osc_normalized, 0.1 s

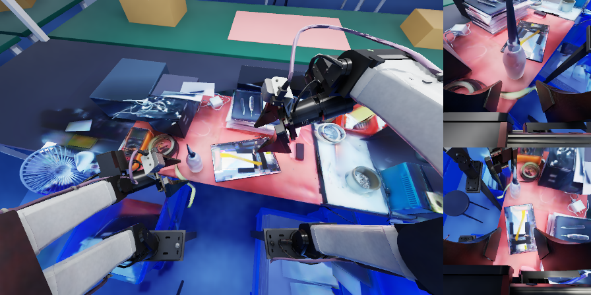R 266 -101 195, 0 85 -53, 100 0 -1, 77. L 223 147 45, 44 -86 -25, -89 -46 3, 81. Camera 44 5 542, 48 0 -88, -2 -100 -1

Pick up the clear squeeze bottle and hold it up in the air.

[0.008, -0.006, 0.003, -0.008, -0.014, -0.007, -0.80, 0.020, -0.034, -0.024, -0.001, 0.003, 0.003, -0.84]
